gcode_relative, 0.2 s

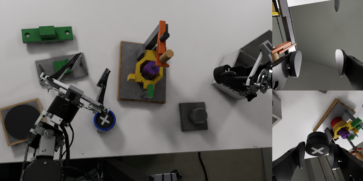R 290 -189 172, 35 50 -79, -46 83 32, 47. L 303 163 161, 89 -46 1, 46 88 7, 65. Camera 145 200 707, 17 -25 -95, -2 -97 25

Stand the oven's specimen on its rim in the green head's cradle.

T1 G91 G1 X-13.5 Y55.3 Z5.1 A5.5 B-0.2 C2.8 S30.6
T2 G91 G1 X-33.3 Y-33.6 Z5.4 A0.3 B-10.9 C-9.1 S65.4
